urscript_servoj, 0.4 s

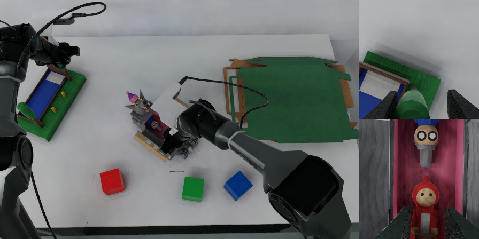R joints 43 117 -82 4 41 -14, 330 23 43, 21 27 -94, 79 -61 0, 30. L joints 5 118 -105 -8 56 7, 515 330 137, 42 0 -91, 4 -100 2, 41. Camera 4 -3 850, 42 1 -91, 0 -100 -1
servoj([0.7430, 2.0447, -1.4273, 0.0748, 0.7105, -0.2391]) # right
rq_move(172) # right
servoj([0.0900, 2.0578, -1.8386, -0.1391, 0.9753, 0.1168]) # left
rq_move(142) # left

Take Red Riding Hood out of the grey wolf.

servoj([0.7460, 2.0775, -1.4320, 0.0784, 0.6821, -0.2441]) # right
rq_move(171) # right
rq_move(140) # left
